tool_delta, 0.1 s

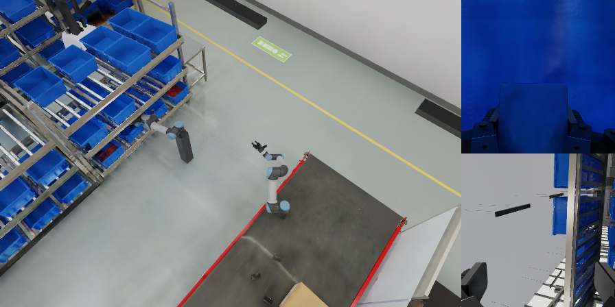R 322 3160 1900, -70 -42 57, -33 91 26, 85. L -1458 3798 2536, -14 99 10, 57 0 82, 43. Camera 3416, 1 88 48, 100 -1 0

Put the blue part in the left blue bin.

R500500500500500500501 L499500503500500500460
